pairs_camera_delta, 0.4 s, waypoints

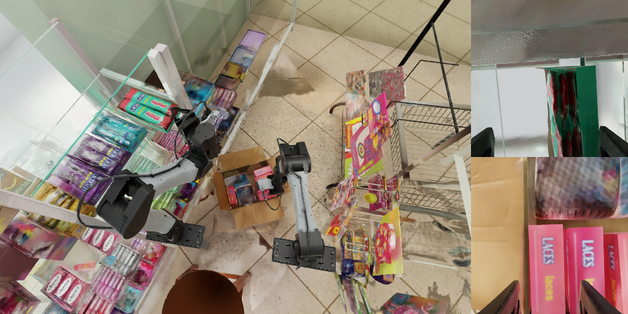R 174 178 1301, -33 50 80, -26 -86 43, 41. L -195 -134 826, -69 -63 35, 4 46 89, 72. Camera 1496, -7 -41 -91

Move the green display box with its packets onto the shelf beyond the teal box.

R: position x=-3 y=+4 z=+5 rotation rx=+0.5 ry=-0.6 rz=-0.3 grip=-1 | L: position x=+0 y=-2 z=-13 rotation rx=+1.8 ry=+1.0 rz=-0.8 grip=+1
